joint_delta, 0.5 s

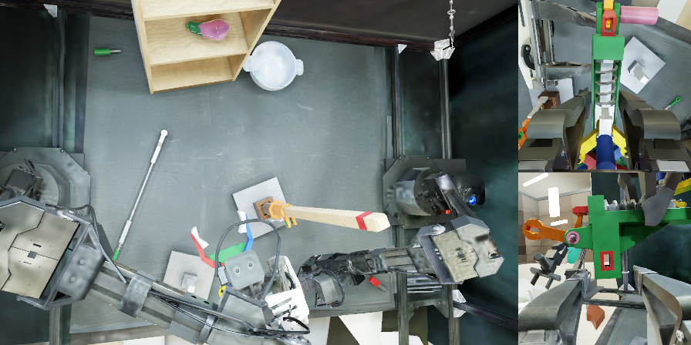R joints 28 35 26 9 -92 -5, -237 38 186, -28 84 47, 95 31 0, 44. L joints -25 19 -30 -1 100 -137, -202 65 246, 0 0 -100, -36 93 0, 25. Camera -4 200 850, 6 -26 -96, -1 -97 26

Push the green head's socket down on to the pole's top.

R501498493500503500501 L500500500500500500489
